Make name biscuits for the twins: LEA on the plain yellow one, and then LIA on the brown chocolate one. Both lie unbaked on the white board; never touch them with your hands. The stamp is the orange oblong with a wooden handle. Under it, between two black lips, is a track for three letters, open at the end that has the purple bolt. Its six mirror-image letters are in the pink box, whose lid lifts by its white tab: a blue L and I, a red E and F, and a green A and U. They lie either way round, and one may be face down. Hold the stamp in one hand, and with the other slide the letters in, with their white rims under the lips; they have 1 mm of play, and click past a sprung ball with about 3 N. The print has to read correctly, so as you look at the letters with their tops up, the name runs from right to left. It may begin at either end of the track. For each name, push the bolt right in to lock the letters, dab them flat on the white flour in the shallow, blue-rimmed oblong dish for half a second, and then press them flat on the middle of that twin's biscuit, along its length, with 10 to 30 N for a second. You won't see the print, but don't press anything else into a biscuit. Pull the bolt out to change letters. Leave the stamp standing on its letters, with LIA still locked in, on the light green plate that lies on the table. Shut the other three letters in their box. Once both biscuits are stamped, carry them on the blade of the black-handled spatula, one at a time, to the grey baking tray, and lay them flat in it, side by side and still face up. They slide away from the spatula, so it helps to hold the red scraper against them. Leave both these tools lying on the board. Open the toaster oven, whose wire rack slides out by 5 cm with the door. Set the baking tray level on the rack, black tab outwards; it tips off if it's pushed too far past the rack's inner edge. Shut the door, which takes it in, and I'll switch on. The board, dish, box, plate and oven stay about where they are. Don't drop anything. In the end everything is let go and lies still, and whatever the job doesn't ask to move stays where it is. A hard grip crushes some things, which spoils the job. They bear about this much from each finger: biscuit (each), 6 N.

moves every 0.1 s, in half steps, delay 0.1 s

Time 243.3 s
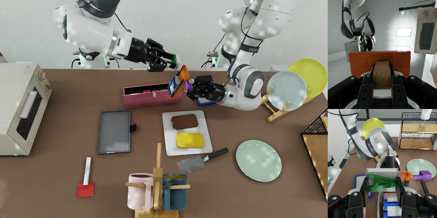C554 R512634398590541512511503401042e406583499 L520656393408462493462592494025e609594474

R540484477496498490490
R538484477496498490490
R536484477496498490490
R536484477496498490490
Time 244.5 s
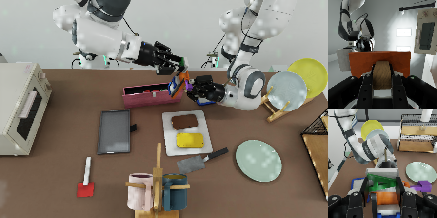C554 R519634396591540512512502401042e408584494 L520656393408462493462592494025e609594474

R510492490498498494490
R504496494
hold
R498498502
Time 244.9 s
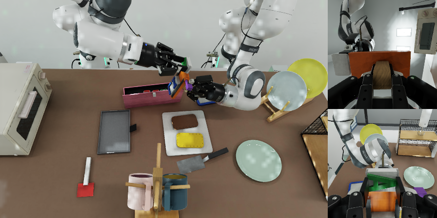C554 R521633394592537512512500401042e409584492 L520656393408462493462592494025e609594474

R496496504
R496496504
R494498504
R494498504
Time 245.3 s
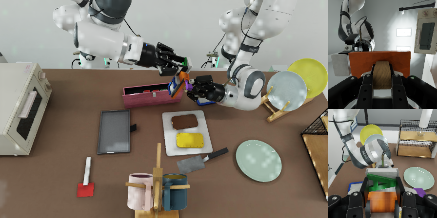C554 R521633394592537512513500401042e409584492 L520656393408462493462592494025e609594474

R496500504
R496500504
R498500504
R498500504
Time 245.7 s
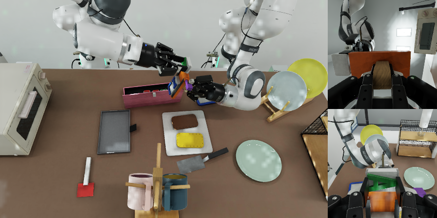C554 R521632394592536512513500401042e409584492 L520656393408462493462592494025e609594474

R498500504
R498500504
R498500504
R496500504
R496500502
R496502502
R498502502
R498504504
R498504504
hold
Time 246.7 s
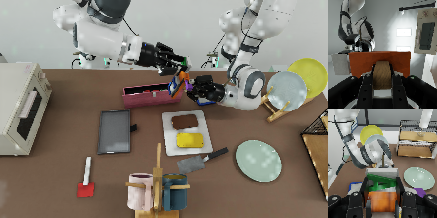C554 R521632394592537512513500401042e409584492 L520656393408462493462592494025e609594474

hold
hold
hold
hold
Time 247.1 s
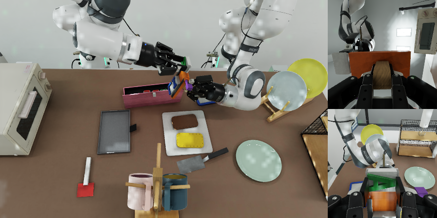C554 R521633394592537512513501401042e409584493 L520656393408462493462592494025e609594474

hold
R500508494
R498514492502502500490
R498520490
R498522490
R500524490
R502520490
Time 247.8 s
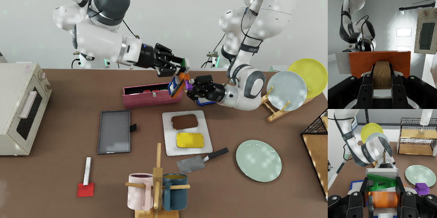C554 R520635394592537512513502401042e408584493 L520656393408462493462592494025e609594474

R506516490
R510514492
R512512490
R512512490
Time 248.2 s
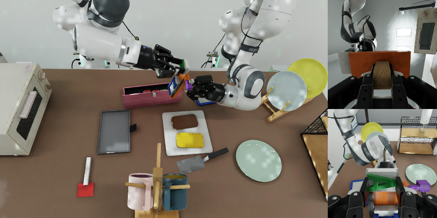C554 R519636395592537512512502401042e408584493 L520656393408462493462592494025e609594474

R512512490
R512512490
R512512490
R512512492
R512510492
R512508496
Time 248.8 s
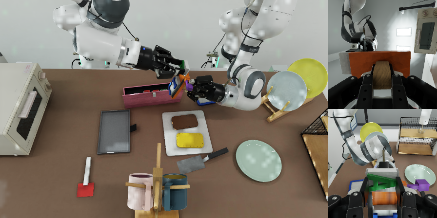C554 R519637394592536512512501401041e409584492 L520657393408462492462592494025e609594474

R510504498 L496498502
R510502500 L496498504
R510500500 L496496504
R510504496 L496496504
R510506490 L496496504
R512508492 L496496504
R512508496 L496496504
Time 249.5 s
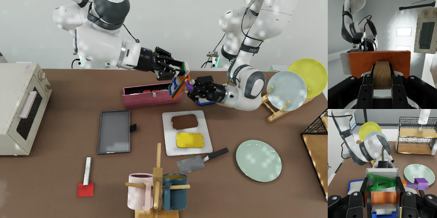C554 R520638393592537511512501401041e409584492 L520657393408462492462592494025e609594473

R512506498 L496496504
R512504498 L496496502
R508498496
R508498496
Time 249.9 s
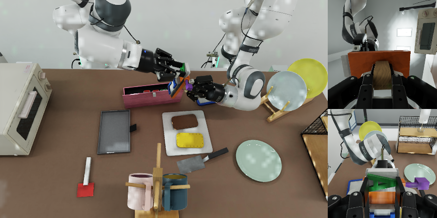C554 R520639393592537511512501401041e409585491 L520657393408461492462592494025e609594473

R508498496
R508498496
R508498496
R508498496
R508498498
R506498498
R504496500
R502496504
R500500504
R498504504
R494510504
R492516504
R484520502
R478526502
R472532502
R470534502
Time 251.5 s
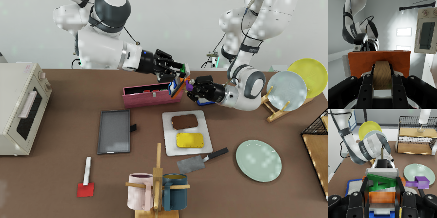C554 R520639393593536511512501401042e409585491 L520657393408462492462592494025e609594473

R468534501 L498496504
R470534502 L500496504
R472530502 L500496502
R474528500 L502496502
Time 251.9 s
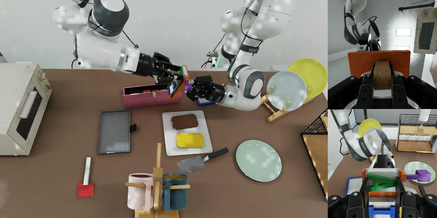C554 R518643393592536511512501401042e409585490 L520657393408462492462592494025e609594473

R474528500 L502496502
R476524500 L502498502
R478520500 L502498502
R480514500 L502498502
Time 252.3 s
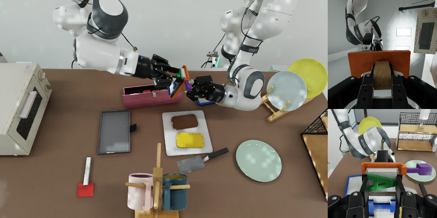C554 R517645393592536511512501401042e409585490 L520657393408462492462592494025e609594473

R480512502 L502498502
R480512502 L502498502
R480512502 L502498502
R480512502 L502498502
R480512502 L502498502
R480512502
R478518502
R476522502
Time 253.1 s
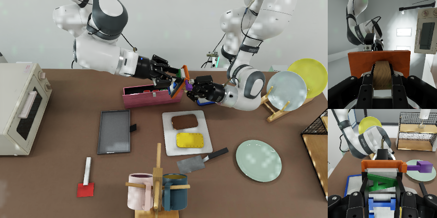C554 R517646393592537512512501401042e409585490 L520656393408461493462592494025e609594473

R476524500
R476526502
R474526502
R474526500
